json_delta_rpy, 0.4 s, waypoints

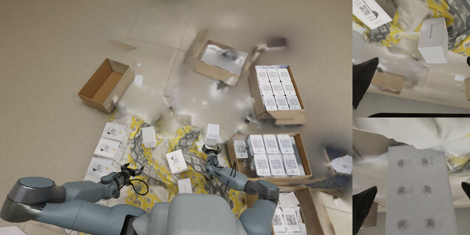R 536 -192 79, 76 -8 -65, 11 99 0, 101. L 303 323 317, 57 -27 -78, 20 96 -19, 101. Camera 76 53 1488, 44 3 -90, 5 -100 -1

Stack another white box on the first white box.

{"right": {"position": {"x": 38.0, "y": -4.7, "z": -1.5}, "rotation": {"roll": 0.1, "pitch": 0.0, "yaw": 0.6}, "grip": 1.00}, "left": {"position": {"x": 0.1, "y": 0.0, "z": 0.0}, "rotation": {"roll": 0.0, "pitch": -0.1, "yaw": 0.0}, "grip": 1.00}}
